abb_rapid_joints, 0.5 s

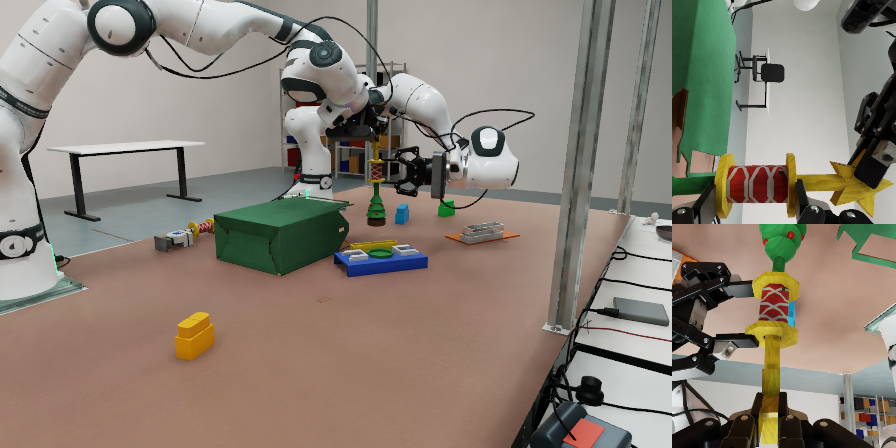R joints 49 37 5 -77 63 140 87, 431 234 318, -14 82 -55, -98 -20 -5, 14. L joints -12 65 7 -54 -56 40 49, 454 255 224, -92 -39 0, 0 -1 100, 60. Camera 1120 -907 397, -57 79 -24, 81 58 0
T_ROB_R: MoveAbsJ [49.4,36.9,5.3,-77.2,63.4,140.1,86.9], vmax, fine, tool0;
T_ROB_R: g_MoveTo 14.5;
T_ROB_L: MoveAbsJ [-12.3,65.2,7.4,-54.2,-55.7,39.8,49.2], vmax, fine, tool0;
T_ROB_L: g_MoveTo 60.0;

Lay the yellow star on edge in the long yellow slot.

T_ROB_R: MoveAbsJ [50.1,35.2,4.2,-72.9,58.5,136.5,93.5], vmax, fine, tool0;
T_ROB_R: g_MoveTo 0.0;
T_ROB_L: MoveAbsJ [-12.3,65.1,7.4,-54.4,-55.9,40.0,49.2], vmax, fine, tool0;
T_ROB_L: g_MoveTo 20.0;
